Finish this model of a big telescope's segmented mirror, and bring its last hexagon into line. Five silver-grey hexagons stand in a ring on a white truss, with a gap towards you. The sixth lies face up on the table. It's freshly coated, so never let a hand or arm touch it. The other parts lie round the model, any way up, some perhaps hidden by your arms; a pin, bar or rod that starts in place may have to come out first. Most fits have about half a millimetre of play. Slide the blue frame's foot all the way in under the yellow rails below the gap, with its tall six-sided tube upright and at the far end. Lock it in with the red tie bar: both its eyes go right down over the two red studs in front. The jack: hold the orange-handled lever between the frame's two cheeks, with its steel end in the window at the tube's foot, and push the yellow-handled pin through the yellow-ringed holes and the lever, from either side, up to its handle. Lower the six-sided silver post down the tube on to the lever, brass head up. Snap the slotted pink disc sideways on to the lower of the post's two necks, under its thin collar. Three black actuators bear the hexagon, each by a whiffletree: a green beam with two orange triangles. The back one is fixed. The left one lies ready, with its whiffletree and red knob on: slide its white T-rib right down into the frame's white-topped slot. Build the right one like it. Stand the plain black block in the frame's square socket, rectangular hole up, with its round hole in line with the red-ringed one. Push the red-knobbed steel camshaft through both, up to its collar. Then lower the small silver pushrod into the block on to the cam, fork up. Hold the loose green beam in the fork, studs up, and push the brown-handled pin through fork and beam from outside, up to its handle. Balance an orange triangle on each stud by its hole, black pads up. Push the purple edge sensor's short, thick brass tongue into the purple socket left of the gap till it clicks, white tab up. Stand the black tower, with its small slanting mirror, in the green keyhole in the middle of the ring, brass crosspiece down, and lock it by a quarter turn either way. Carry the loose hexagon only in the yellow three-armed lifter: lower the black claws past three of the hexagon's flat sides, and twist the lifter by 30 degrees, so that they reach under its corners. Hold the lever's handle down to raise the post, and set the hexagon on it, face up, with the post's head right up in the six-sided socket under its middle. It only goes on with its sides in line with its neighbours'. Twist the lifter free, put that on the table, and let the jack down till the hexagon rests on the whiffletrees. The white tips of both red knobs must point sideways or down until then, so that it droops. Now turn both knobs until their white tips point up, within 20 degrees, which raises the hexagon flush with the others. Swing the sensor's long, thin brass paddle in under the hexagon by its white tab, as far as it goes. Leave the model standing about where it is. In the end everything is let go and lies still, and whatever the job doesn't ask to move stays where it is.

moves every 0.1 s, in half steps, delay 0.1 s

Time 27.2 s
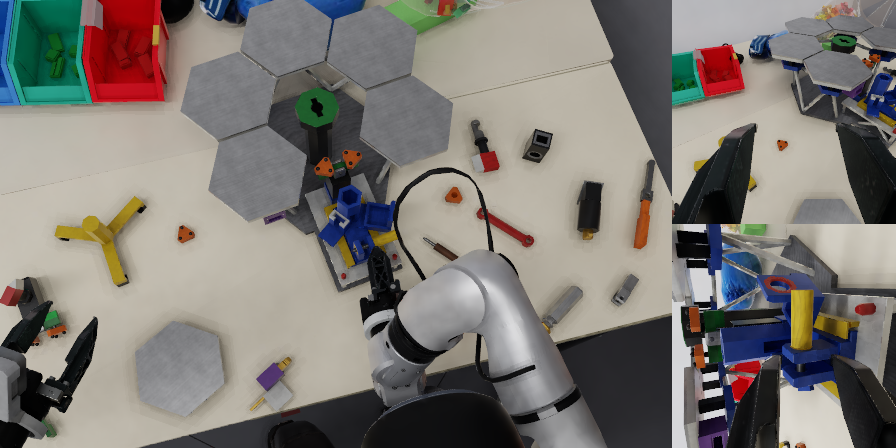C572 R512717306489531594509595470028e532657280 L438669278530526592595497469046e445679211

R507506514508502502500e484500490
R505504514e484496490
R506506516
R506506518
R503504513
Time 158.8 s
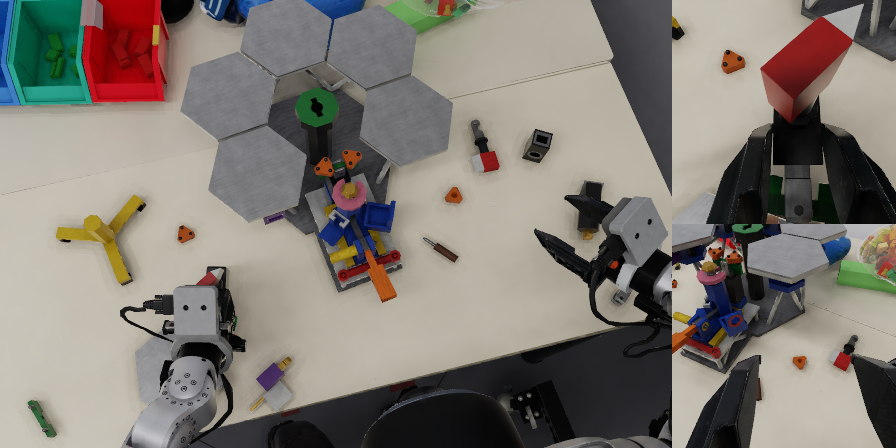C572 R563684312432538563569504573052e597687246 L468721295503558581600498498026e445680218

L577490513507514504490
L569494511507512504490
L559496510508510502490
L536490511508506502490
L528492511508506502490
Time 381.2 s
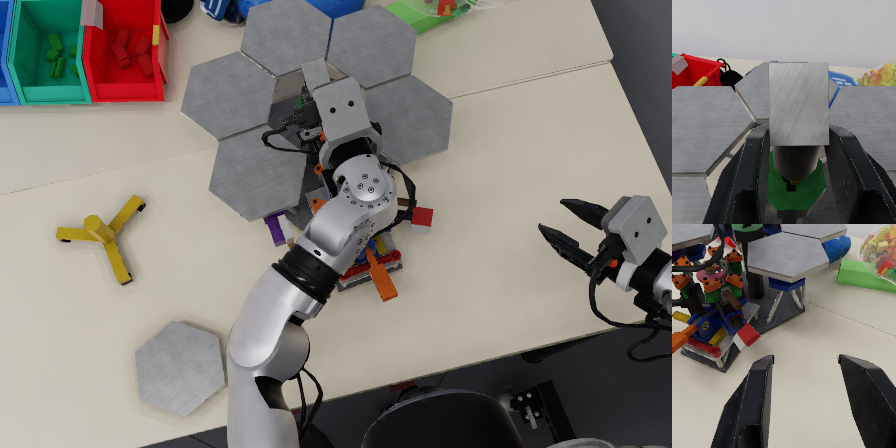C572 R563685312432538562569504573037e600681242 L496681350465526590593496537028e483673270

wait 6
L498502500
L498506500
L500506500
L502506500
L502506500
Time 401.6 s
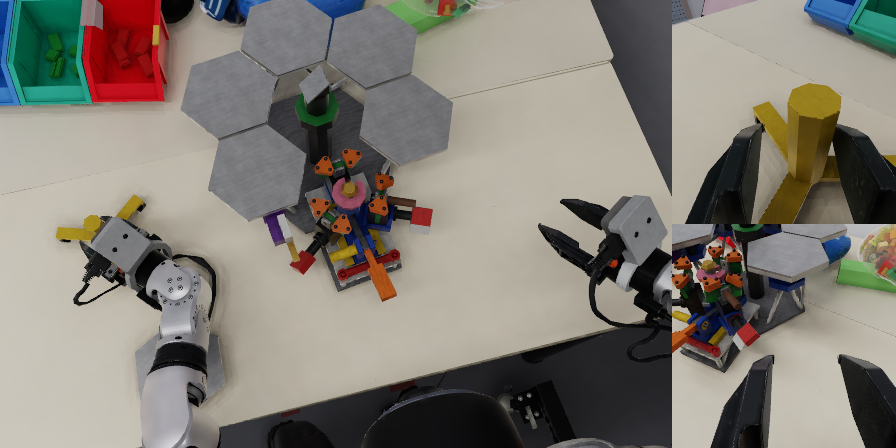C572 R563685312432538562569504573037e600681242 L417722317419525553554499584023e459691248

L505498505500500498478
L506498508500502498478
L508498508500502498478
L505498505
L503500503
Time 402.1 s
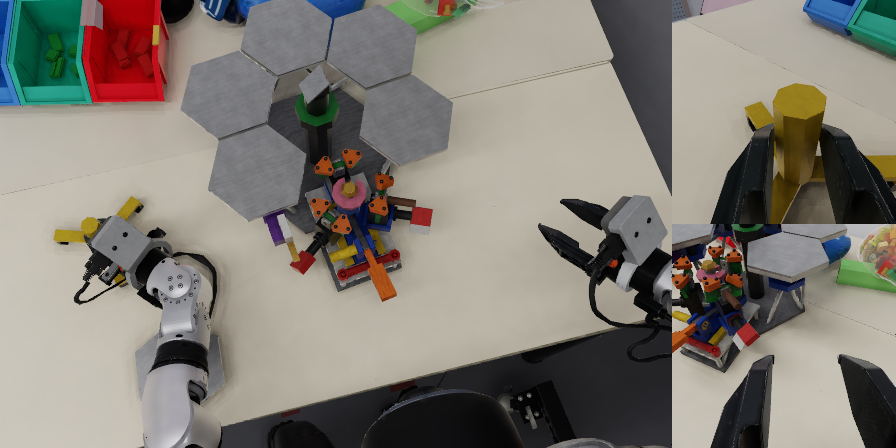C572 R563685312432538562569504573037e600681242 L417722318419526553554498584023e459691249

L503500503
hold
hold
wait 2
L500480498
L501458494
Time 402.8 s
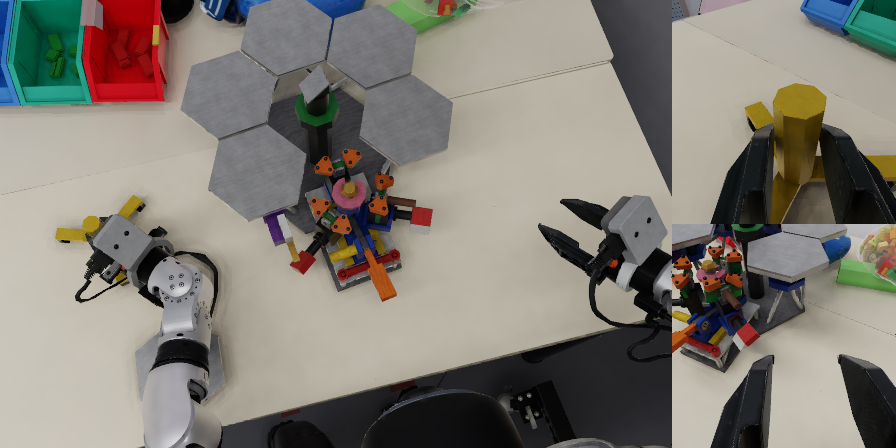C572 R563685312432538562569504573037e600681242 L417721318419526552554498584023e457690247

L515458471500514500490
L528472445500524500490
L530486452500524498490
L541482457505526497490
L538480447505528497490
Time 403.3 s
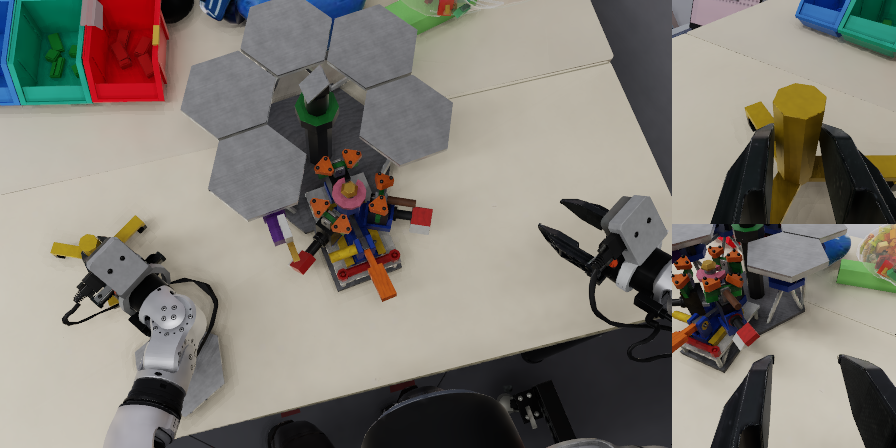C572 R563685312432538562569504573037e600681242 L422716307428526564566501575023e448685232

L532480446504524499490
L541478450507528498490
L544480445507530498490
L531482458506522499490
L539480466508524500490
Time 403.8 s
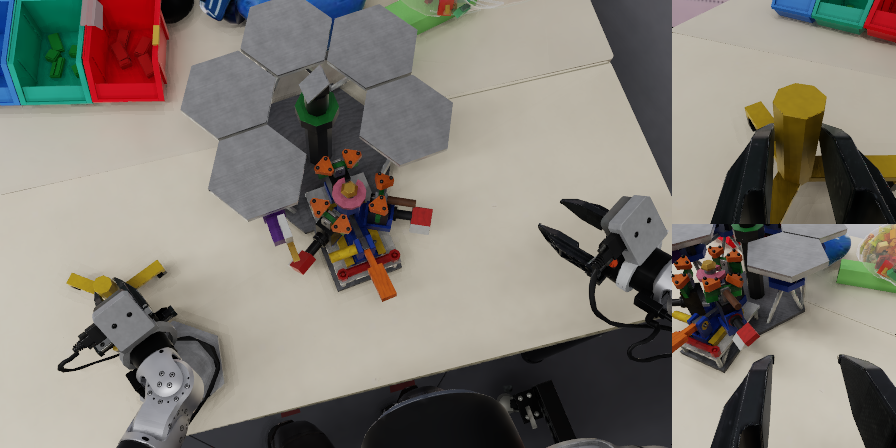C572 R563685312432538562569504573037e600681242 L429715295440528575578500562023e444677220

L542482455506528501490
L536486453503524503490
L546488456504528501490
L551494453504530501490
L544496455502528500490
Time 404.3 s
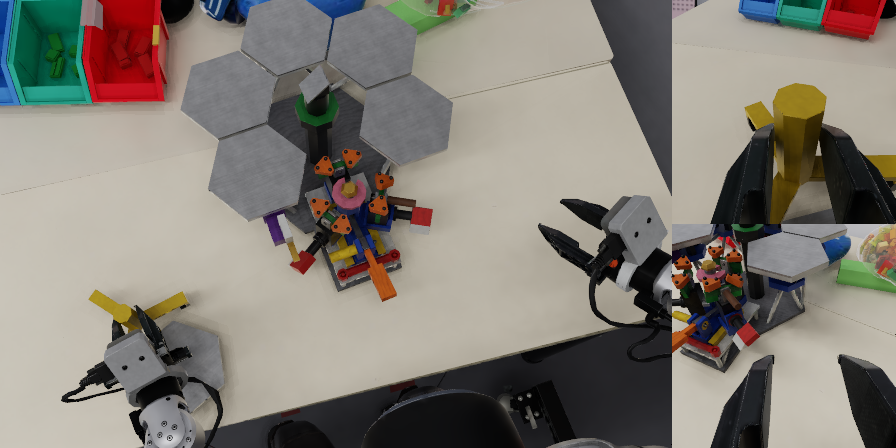C572 R563685312432538562569504573037e600681242 L439713284457526586589500545023e444669214

L546496464504526499490
L541500467502522500490
L537504468500520502490
L531504473500518502490
L525504475498514501490
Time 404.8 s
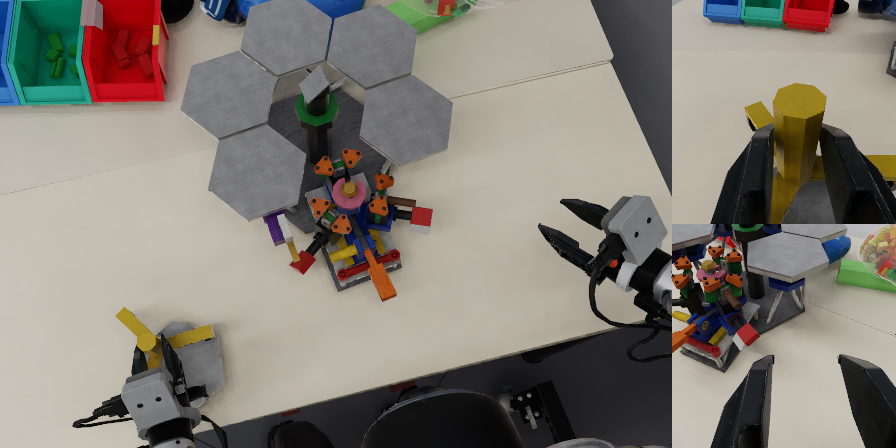C572 R563685312432538562569504573037e600681242 L446712279469524592595499532023e444666212

L520510478498510500490
L515514481496508499490
L513518482496506499490
L511520482496506501490
L511520482496506501490
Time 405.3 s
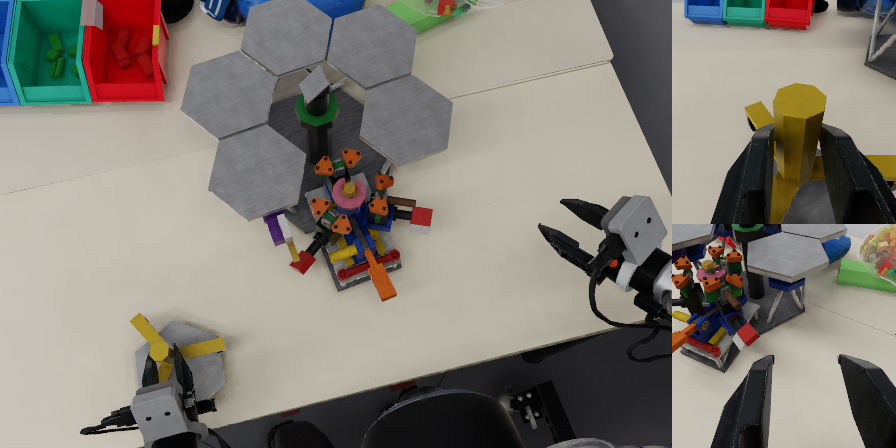C572 R563685312432538562569504573037e600681242 L449713276475523594597499526023e444666211

L510518484496504501490
L507514487
L503510488
L501510488
L501510488
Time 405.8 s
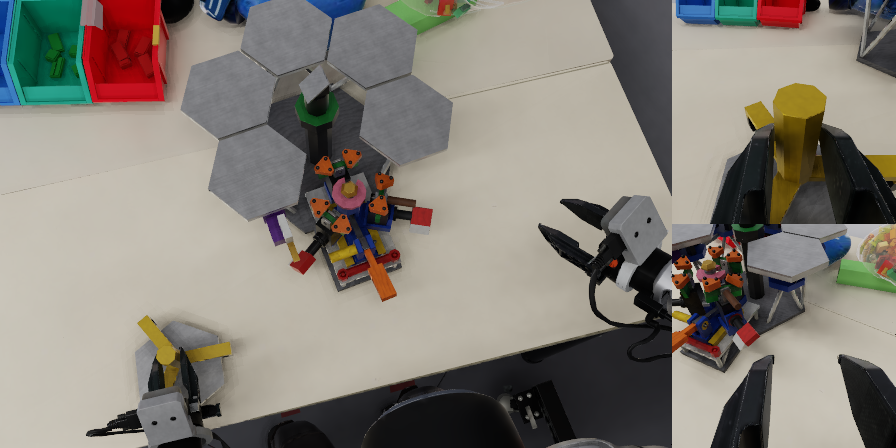C572 R563685312432538562569504573037e600681242 L451714276477523595597500524023e444668210

L501510488
L500506492
L499504496
hold
hold
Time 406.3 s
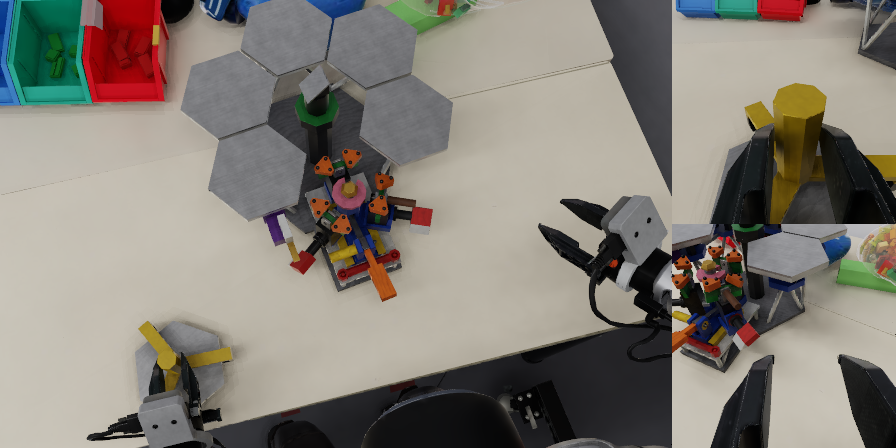C572 R563685312432538562569504573037e600681242 L451715274476525594597500524023e444668210

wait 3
L499502498500502498490
L497504497500504498490
L497506497
L496508499
L498510500
L498510500
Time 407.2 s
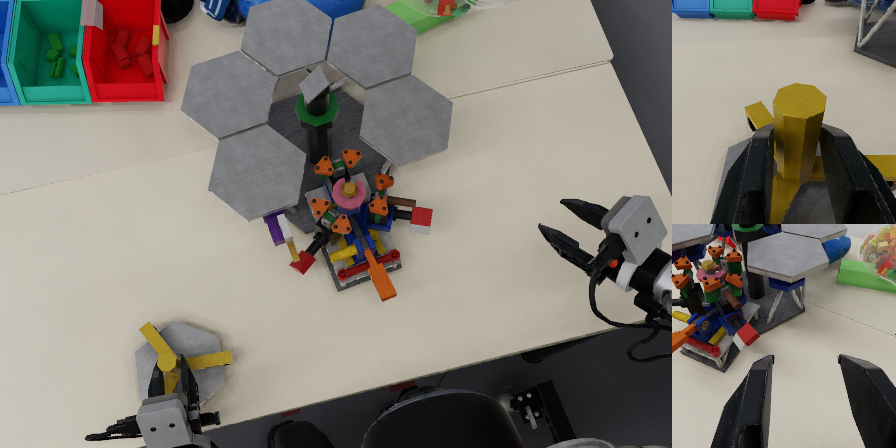C572 R563685312432538562569504573037e600681242 L451717274479524595598500521023e444669209

L500512502
L499514504
L499514504
L500514502
L500512502
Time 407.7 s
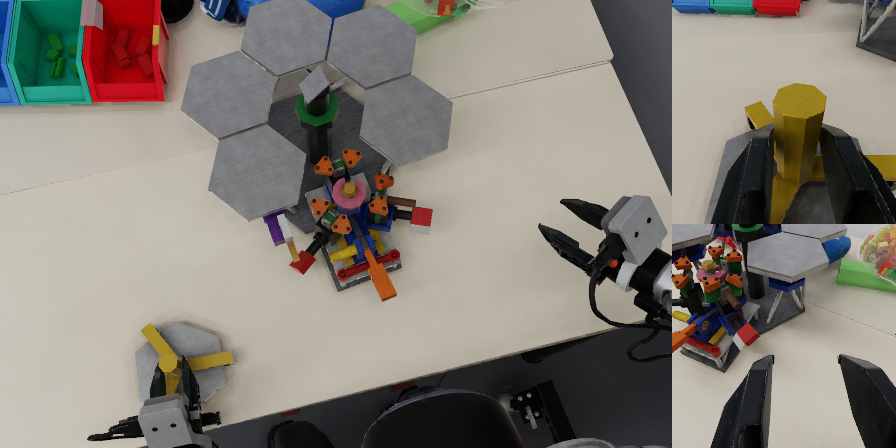C572 R563685312432538562569504573037e600681242 L451719274479524595598500522023e445671209

L500508502
L500504502
hold
hold
hold
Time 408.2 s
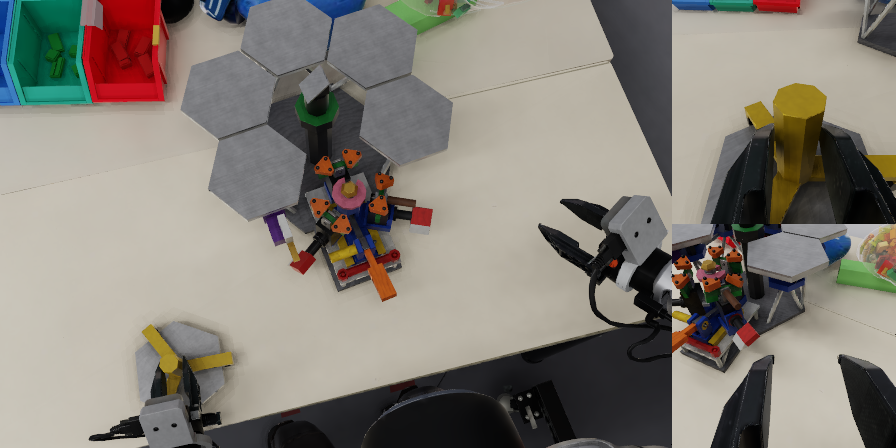C572 R563685312432538562569504573037e600681242 L451720274479524595598500522023e445672209

hold
hold
L498502500
L497504497499500498490
L497502497499504498490
L498500500500510498490
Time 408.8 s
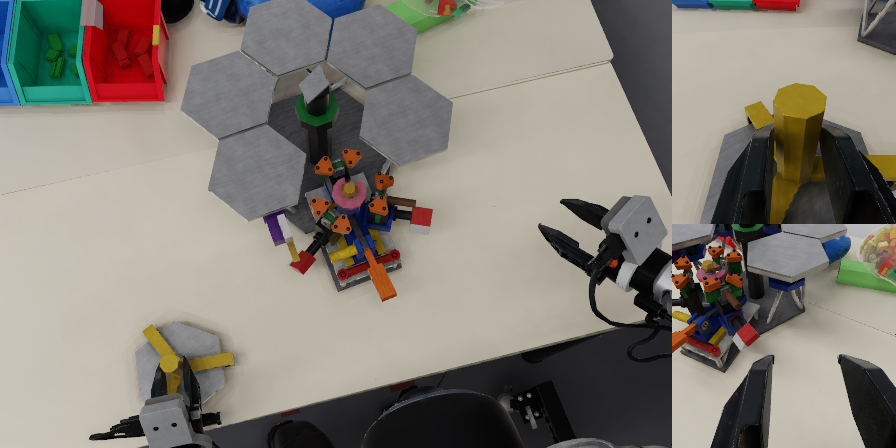C572 R563685312432538562569504573037e600681242 L451721274481525595598498520023e445672209

L496498499500512500490
L496498499500514502490
L498496500500514502490
L498498500501514502490
L498498500502514500490
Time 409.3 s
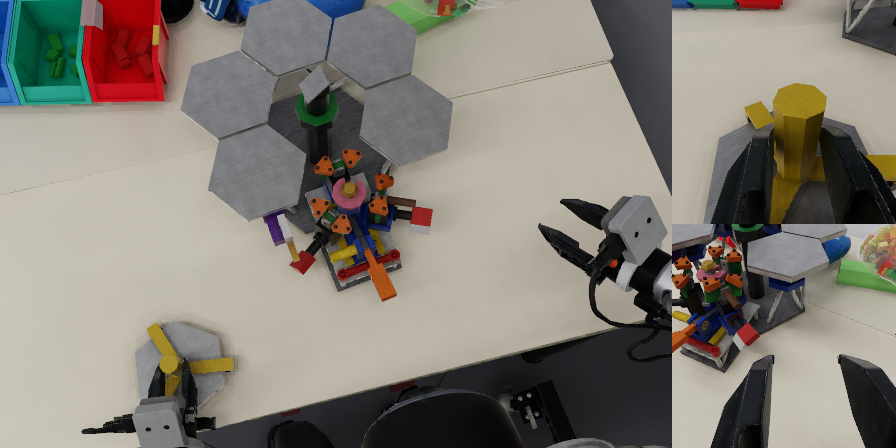C572 R563685312432538562569504573037e600681242 L451721274491525596600499509023e445671209

L498498500500514500490
L498498500500508500490
L496498501
L498498501
hold
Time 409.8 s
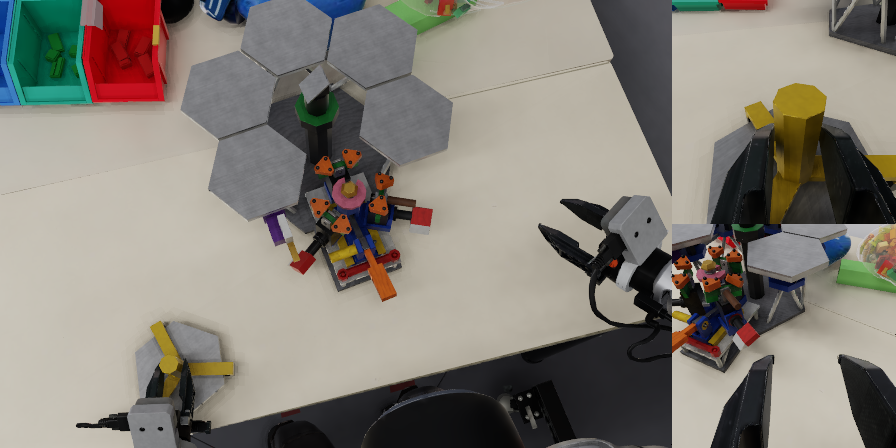C572 R563685312432538562569504573037e600681242 L451721273496525597600499504023e444670209

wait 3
L498498501
L498498501500504500490
L500498502500510500490
L500500500500514502490
L500500500500514502490
L498500500500514502490
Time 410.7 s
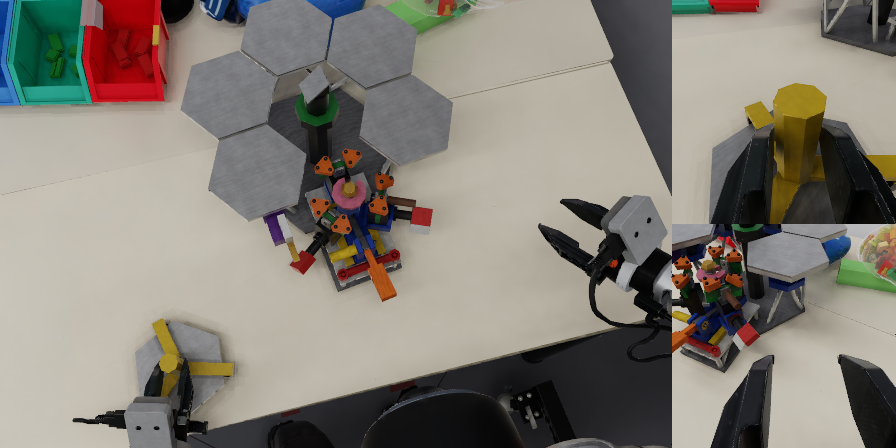C572 R563685312432538562569504573037e600681242 L452721274503525597600499497023e444670210

L498500500500514500490
L498500500500514500490
L498500500500514502490
L498500500500510502490
hold
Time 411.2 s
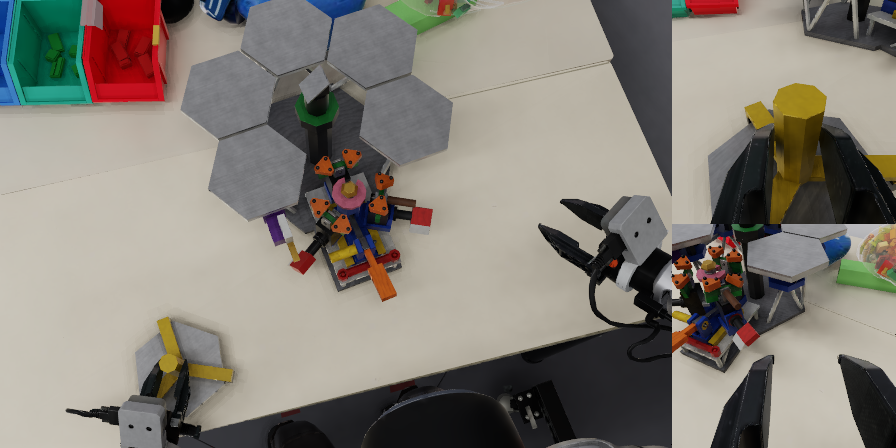C572 R563685312432538562569504573037e600681242 L452721273513525596599499487023e444670210

hold
hold
hold
L500498500
L500498502
L501500502500504500490
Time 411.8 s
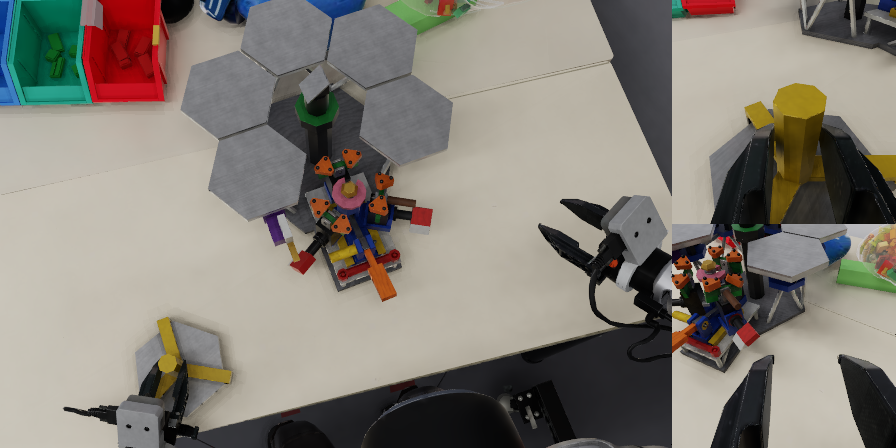C572 R563685312432538562569504573037e600681242 L452721273513526596599499486023e444670210

L502500500500510500490
L500502500498512500490
L500502500500514500490
L500502500500514500490
L498502500500514500490
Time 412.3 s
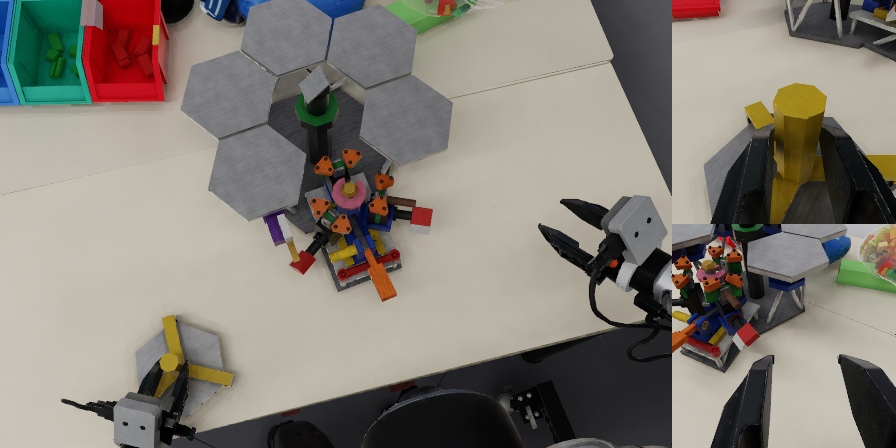C572 R563685312432538562569504573037e600681242 L453720273524525594597499476023e444670211

L498500500500514500490
L498500501500512500490
L500500502500508500490
hold
hold
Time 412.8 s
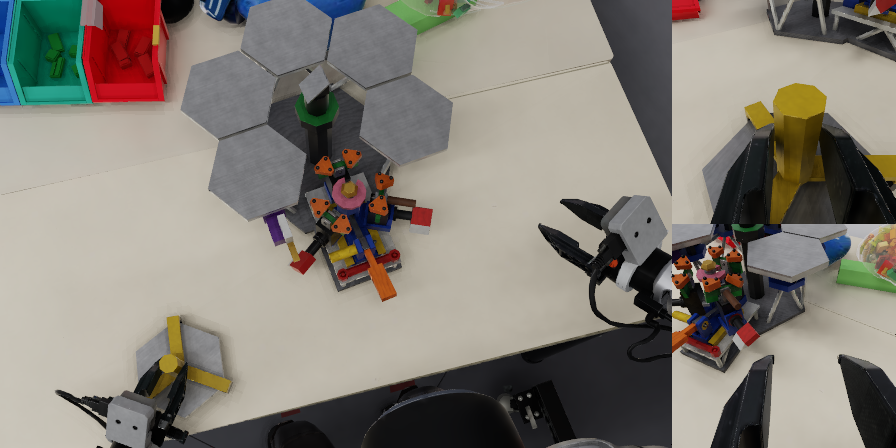C572 R563685312432538562569504573037e600681242 L453720273530526592595499469023e444671211

hold
hold
hold
hold
hold
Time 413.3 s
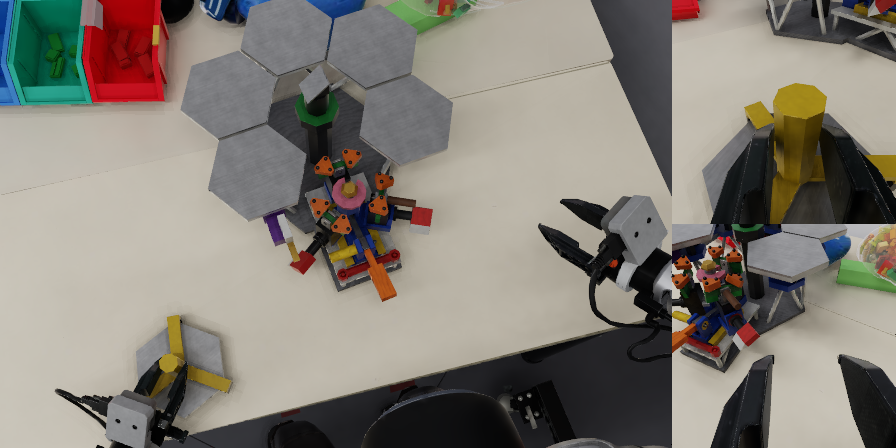C572 R563685312432538562569504573037e600682242 L453720273530525592595499469023e444670211

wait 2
R473512493500490500463 L500486500
R448526485500482500463 L500474500
R454522487500484500479 L500476498
R452528484500484498500 L502474500
R443532482502480499500 L500472502
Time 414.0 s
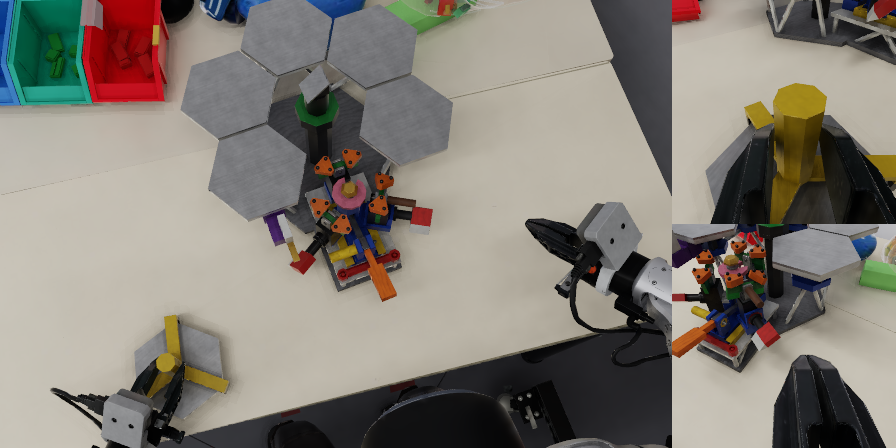C572 R556688310426539556562504579000e599684243 L453718272530527591595498469023e444667212

R427538478502476500500 L499468504
R425538478500474500500 L498458508502508499490
R424540475500474500500 L496448509502516499490
R424542473500474498500 L493444513502518500490
R449528481500482500500 L493460511504510501490
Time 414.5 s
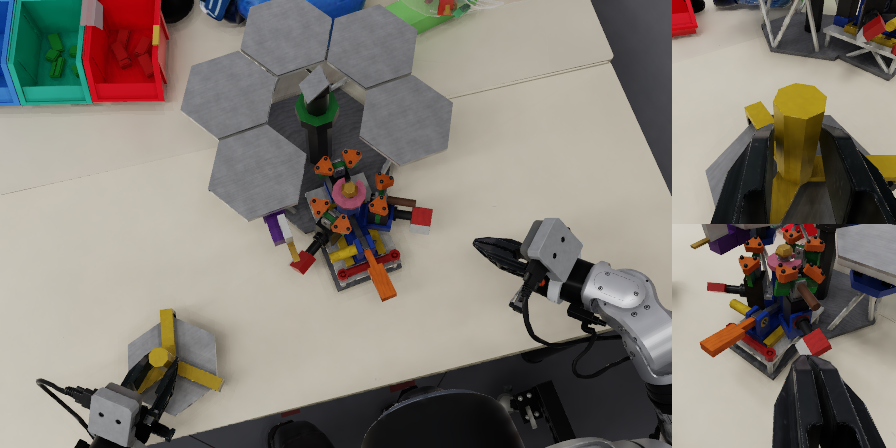C572 R539696306417538541546504589000e596688247 L452709274537527589593498462023e444660213

R451528482500482500500 L497460512502512499490
R441532479500480500500 L497452514502516500490
R428536476500476500500 L495440519502518500490
R428540474500476498500 L496430524502520500490
R428542474498476500500 L498424526502522500490
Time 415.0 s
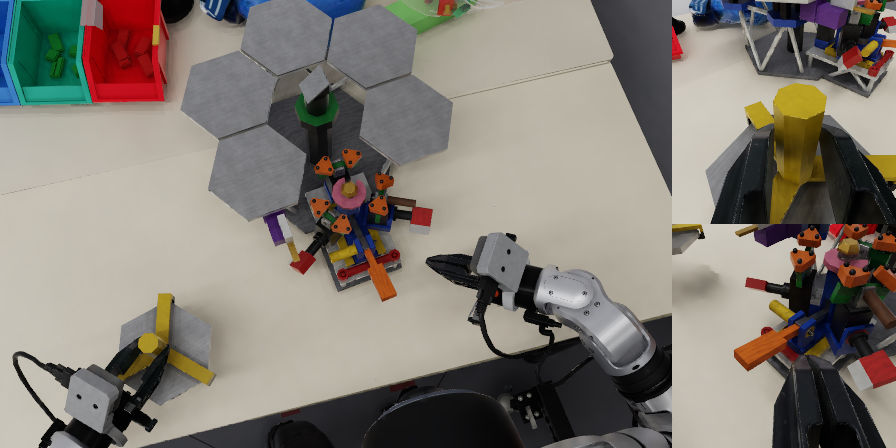C572 R525703302412538528532503595000e593691252 L452699276548526584587497451023e445654215

R451530482498482500500 L497444520502516500490
R461524484498486500500 L501444523502516500490
R464520485500486498500 L506436528501518502490
R470512487502490500500 L504442526503514503490
R483506492502494500500 L511444530503514503490
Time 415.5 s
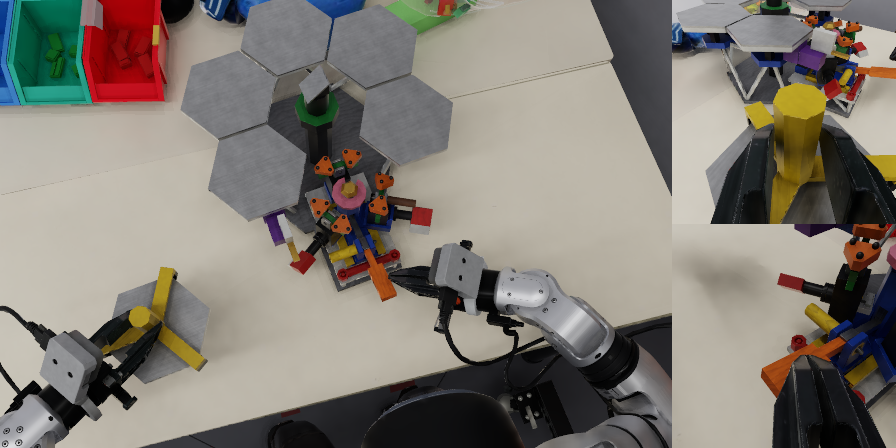C572 R516708299410539519522504598000e588694256 L453687281560525576579497439023e446651216

R493500494 L520440536501516502490
R495498497 L515448530503514505490
R495496497 L521454532501512504490
R495498497 L532448539503512505490
R495498497 L527454533505508505490
